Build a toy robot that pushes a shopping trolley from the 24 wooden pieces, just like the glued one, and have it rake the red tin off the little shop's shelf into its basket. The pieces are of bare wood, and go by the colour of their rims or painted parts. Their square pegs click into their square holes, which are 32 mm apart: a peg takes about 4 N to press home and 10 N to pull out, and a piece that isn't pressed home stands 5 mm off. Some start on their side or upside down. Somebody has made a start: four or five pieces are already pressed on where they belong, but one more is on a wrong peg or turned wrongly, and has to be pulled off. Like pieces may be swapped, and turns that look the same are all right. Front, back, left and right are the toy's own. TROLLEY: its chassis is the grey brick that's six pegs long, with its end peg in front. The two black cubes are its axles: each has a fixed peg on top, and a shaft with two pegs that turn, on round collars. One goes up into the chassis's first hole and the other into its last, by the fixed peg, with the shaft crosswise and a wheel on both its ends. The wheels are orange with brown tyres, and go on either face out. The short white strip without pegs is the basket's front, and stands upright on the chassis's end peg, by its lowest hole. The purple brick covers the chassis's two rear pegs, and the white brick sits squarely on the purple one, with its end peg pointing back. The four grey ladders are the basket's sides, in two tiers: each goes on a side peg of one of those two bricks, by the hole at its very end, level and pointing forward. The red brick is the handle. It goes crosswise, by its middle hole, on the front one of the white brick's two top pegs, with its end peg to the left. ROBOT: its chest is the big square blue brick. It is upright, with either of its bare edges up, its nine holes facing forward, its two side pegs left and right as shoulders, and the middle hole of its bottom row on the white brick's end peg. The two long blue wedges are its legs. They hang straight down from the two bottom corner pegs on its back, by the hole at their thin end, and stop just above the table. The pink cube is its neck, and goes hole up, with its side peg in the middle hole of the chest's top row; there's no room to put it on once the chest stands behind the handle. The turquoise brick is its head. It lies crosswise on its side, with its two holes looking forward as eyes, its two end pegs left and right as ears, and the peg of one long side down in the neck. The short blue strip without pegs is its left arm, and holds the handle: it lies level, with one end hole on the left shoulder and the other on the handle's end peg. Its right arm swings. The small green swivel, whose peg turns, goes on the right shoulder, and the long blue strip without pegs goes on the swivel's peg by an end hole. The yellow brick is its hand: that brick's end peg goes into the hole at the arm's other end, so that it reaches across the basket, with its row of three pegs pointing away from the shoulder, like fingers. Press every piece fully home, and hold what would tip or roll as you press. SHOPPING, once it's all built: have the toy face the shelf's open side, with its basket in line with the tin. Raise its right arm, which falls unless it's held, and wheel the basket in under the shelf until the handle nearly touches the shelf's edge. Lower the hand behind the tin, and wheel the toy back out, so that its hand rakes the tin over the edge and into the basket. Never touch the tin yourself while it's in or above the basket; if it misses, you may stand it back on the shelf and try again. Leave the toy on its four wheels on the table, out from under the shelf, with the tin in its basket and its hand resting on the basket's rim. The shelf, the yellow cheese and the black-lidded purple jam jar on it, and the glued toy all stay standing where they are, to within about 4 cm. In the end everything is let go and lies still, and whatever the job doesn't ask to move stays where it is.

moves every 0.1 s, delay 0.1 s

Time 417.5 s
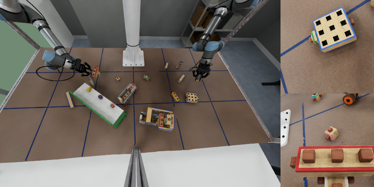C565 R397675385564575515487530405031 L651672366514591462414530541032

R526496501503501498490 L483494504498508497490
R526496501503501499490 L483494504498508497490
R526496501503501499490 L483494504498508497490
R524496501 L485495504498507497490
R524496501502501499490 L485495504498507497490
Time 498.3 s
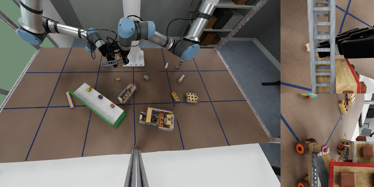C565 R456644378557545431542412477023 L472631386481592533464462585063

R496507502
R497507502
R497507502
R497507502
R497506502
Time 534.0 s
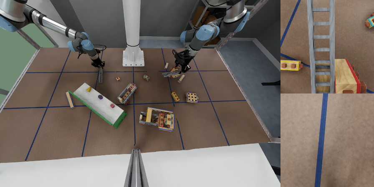C565 R399696419498599510599501515032 L588644371492600495457501590063

R505479498498499493490 L482493500496495511490
R506477497498499491490 L482492500496495511490
R506478497497499492490 L484493500496495511490
R508478496497498491490 L485494500497495510490
R511479495497498490490 L486495500497495510490
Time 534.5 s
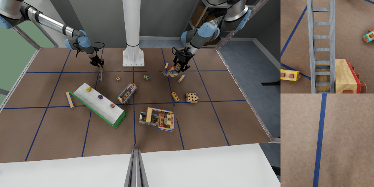C565 R400690418505600508599494516032 L583642370481598490452500588063

R513479495497498489490 L486495500498495511490
R514479494496498489490 L486495500498496511490
R515478493496498488490 L486495500498496511490
R512482494497499491490 L489496500498497509490
R513483494497498491490 L489496500498497509490
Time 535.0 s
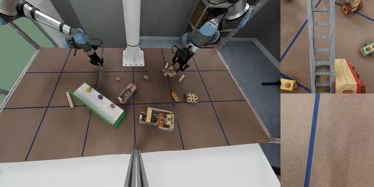C565 R404684417516599505597484518032 L578640370471595486449497586063

R514483494497498491490 L489496500499497509490
R516482493497498490490 L489496500499496510490
R517481493497498489490 L488495500499496511490
R518481493496498489490 L488495500499496511490
R516483493497499490490 L490496500500497510490
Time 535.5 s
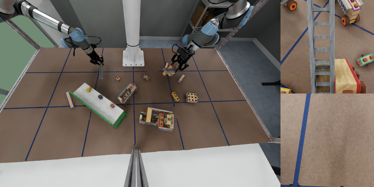C565 R408680415525597503594475521032 L575639370462591483446493584063

R516483493497499490490 L490496500500497510490
R516483493497499490490 L490496500500498510490
R517483492497499490490 L490496500500497510490
R517483492497498490490 L490496500500497510490
R518483492496498490490 L490496500501497510490
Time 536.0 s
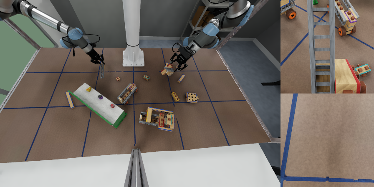C565 R413674413535594500591466523032 L572637369453587482444487582063

R517484492497498490490 L490496500501498510490
R517484492497498490490 L490496500501498510490
R518484492497498490490 L490496500501498510490
R519484492497499490490 L490495500501498510490
R519484492497499490490 L490495500501498510490
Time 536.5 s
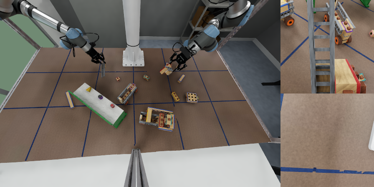C565 R418670411545589498587457526032 L569636369445582481444481581063

R519484491497499490490 L490495500502498510490
R519484491496498490490 L490495500502498510490
R515487493497499492490 L492496500501499508490
R516487493497498492490 L492496500501499508490
R516487493497499492490 L492496500502499508490
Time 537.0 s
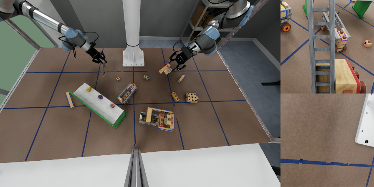C565 R423665409553585496582450529032 L566635369438576481445474579063

R517486492497499491490 L491496500502500509490
R518485492497498491490 L491496500502500510490
R519484491497498491490 L491496500502500510490
R520484491497498490490 L491496500502499510490
R517486493498499492490 L492496500502499508490
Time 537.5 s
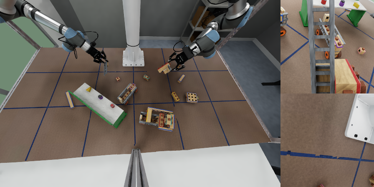C565 R428661406561579494576444532032 L563633369431570482447468578063

R517486493498499492490 L492496500503500508490
R517486493498499492490 L491496500503500508490
R518485492497498491490 L491496501503500509490
R519485492497498491490 L491496500503500509490
R519485491497498491490 L491496500503500509490
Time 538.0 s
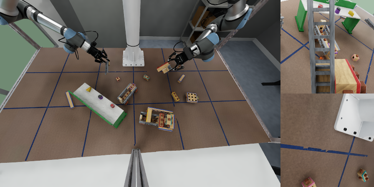C565 R433657404567574493571438534032 L561632369425564483450461577063

R520484491497498491490 L491496500503501509490
R518486492497499492490 L491496501503501508490
R518485492497499492490 L491496501503501508490
R518485492497499492490 L491496501503501508490
R519485492497499491490 L491496500504501508490
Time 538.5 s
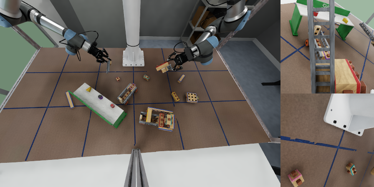C565 R439653402574567492565434537032 L558631369420558486454454576063

R519485491497498491490 L491496501504501508490
R519485491497498491490 L490496501504502508490
R520484491498498491490 L491496501504502509490
R519484492498498491490 L491496500504502508490
R520484492498499491490 L491496500504502508490
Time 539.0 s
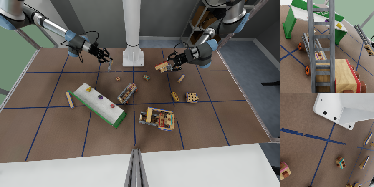C565 R445648399580559492557429541032 L555629369414550489460447574063

R519484492497499491490 L491496500504502508490
R520484492497499492490 L491496500504502508490
R519484491497499492490 L491496500504502508490
R520484491497499492490 L491496500504502508490
R520484491497498491490 L490496501504502507490
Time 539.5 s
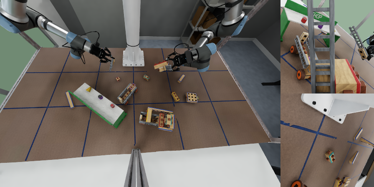C565 R450644397585553491551425543032 L553628369411544492465441573063

R520485491497498491490 L490496501504503507490
R516487493498498493490 L492496501504502506490
R516487493498499493490 L492496501504503506490
R516487493498499493490 L491496501504503506490
R517486492498499493490 L491496501504503506490
